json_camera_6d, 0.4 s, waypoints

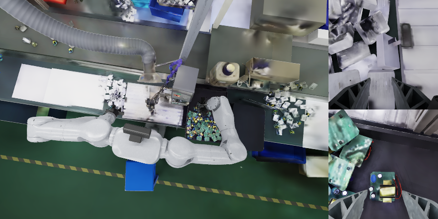R 273 -12 1071, -31 11 94, -7 -99 9, 41. L -379 -13 1103, 7 -44 89, 99 13 -1, 26. Camera 1142, 0 -10 -100
{"right": {"position": [0.273, -0.012, 1.071], "rotation": [-0.948, 0.038, -0.317, -0.069, -0.994, 0.089], "gripper": 0.041}, "left": {"position": [-0.379, -0.013, 1.103], "rotation": [0.112, -0.887, -0.447, 0.991, 0.131, -0.011], "gripper": 0.026}}

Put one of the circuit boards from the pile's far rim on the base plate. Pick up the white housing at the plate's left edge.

{"right": {"position": [0.271, -0.009, 1.079], "rotation": [-0.948, 0.028, -0.317, -0.061, -0.994, 0.095], "gripper": 0.015}, "left": {"position": [-0.380, -0.013, 1.104], "rotation": [0.113, -0.888, -0.446, 0.991, 0.132, -0.011], "gripper": 0.000}}
